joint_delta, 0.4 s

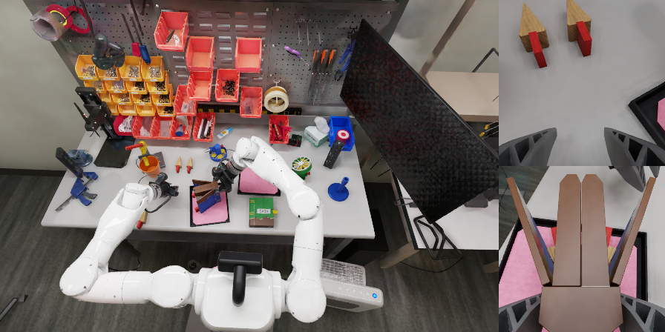R joints 19 -85 -22 -53 65 15 71, 454 152 123, -20 55 -81, 94 35 1, 44. L joints -5 5 9 -107 -82 45 -9, 479 373 55, 61 -22 -76, -32 -95 2, 34. Camera -113 -34 1198, 54 3 -84, 7 -100 1

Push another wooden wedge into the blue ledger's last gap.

R500500500500500500500456 L487315491548147489941501
